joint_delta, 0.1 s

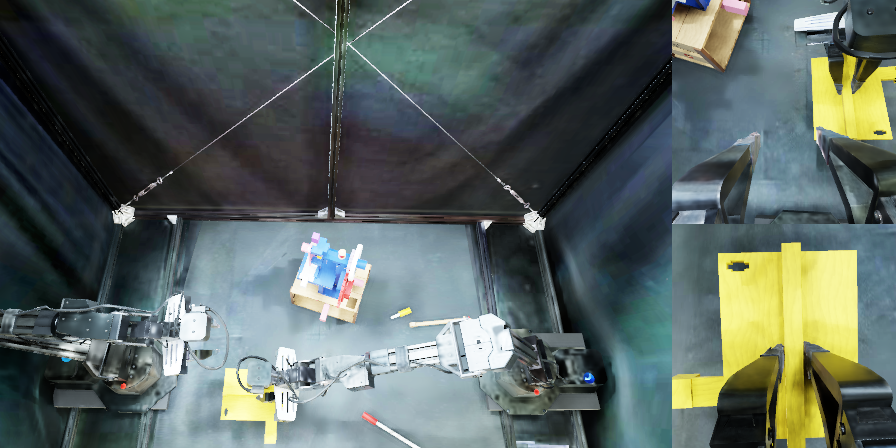R joints 5 32 -7 4 20 3, -63 159 80, -9 69 -72, 100 3 -9, 14. L joints -3 -53 49 10 56 -8, 24 245 227, 9 -63 -77, -100 -7 -7, 43. Camera -214 21 1231, 45 -3 -89, 0 -100 3

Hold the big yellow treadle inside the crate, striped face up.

R465388717472270561486 L339676451671642277501
